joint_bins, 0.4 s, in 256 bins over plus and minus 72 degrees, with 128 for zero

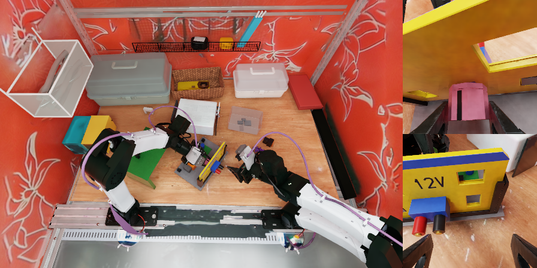R joints 41 47 16 -2 -8 -4, 196 -101 96, 53 66 -53, 77 -64 -2, 69. L joints -32 100 53 -24 54 94, 212 15 67, -26 -79 -56, -77 52 -37, 34. Camera -117 12 845, 51 3 -86, 2 -100 -2

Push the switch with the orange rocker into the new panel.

79 141 137 113 87 91 191 128 128 128 128 128 128 0
